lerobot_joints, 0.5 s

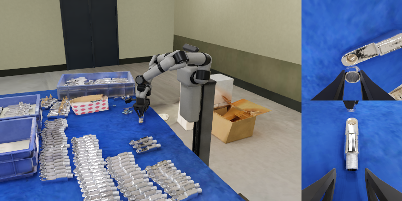R joints -42 77 -74 -130 40 0 -15, 343 -49 37, 32 80 -50, 93 -37 0, 42. L joints -104 22 -107 -81 103 52 -15, 400 87 66, -3 -10 -99, -71 -69 9, 23. Camera 908 1703 787, -32 -88 -34, -94 34 0
{"right_j1.pos": -42.0, "right_j2.pos": 76.7, "right_j3.pos": -73.7, "right_j4.pos": -129.6, "right_j5.pos": 40.2, "right_j6.pos": 0.1, "right_j7.pos": -14.5, "right_grip.pos": 47, "left_j1.pos": -103.7, "left_j2.pos": 21.9, "left_j3.pos": -107.5, "left_j4.pos": -81.2, "left_j5.pos": 103.1, "left_j6.pos": 52.3, "left_j7.pos": -15.1, "left_grip.pos": 25}

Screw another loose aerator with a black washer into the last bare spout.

{"right_j1.pos": -40.6, "right_j2.pos": 69.5, "right_j3.pos": -72.8, "right_j4.pos": -126.3, "right_j5.pos": 39.9, "right_j6.pos": 3.1, "right_j7.pos": -11.9, "right_grip.pos": 0, "left_j1.pos": -101.4, "left_j2.pos": 20.4, "left_j3.pos": -107.7, "left_j4.pos": -79.6, "left_j5.pos": 103.1, "left_j6.pos": 51.2, "left_j7.pos": -14.2, "left_grip.pos": 14}
